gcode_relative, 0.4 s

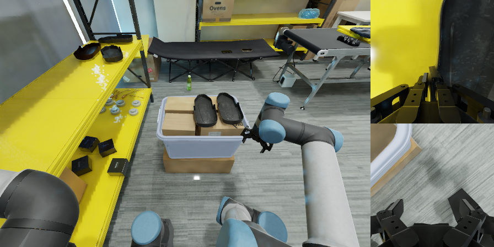R 331 -244 607, -1 2 -100, -65 -76 -1, 85. L -136 877 836, 1 22 -98, 3 98 22, 9. Camera -120 77 1240, 69 3 -72, 2 -100 -2

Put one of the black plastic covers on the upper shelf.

T2 G91 G1 X0.4 Y2.8 Z-17.8 A0.0 B0.0 C0.0 S35.6
